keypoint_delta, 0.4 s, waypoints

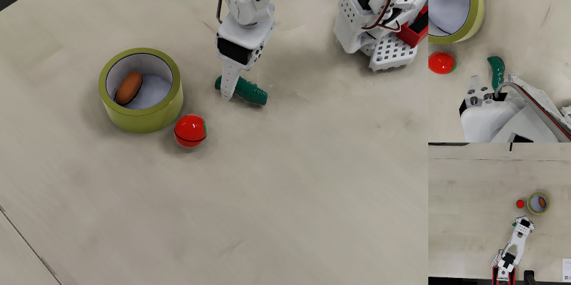R 25 488 339, -2 100 0, 50 1 86, 44. Camera 530, -1 89 45, 100 2 0

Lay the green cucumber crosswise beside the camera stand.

R501525494505500505503499496
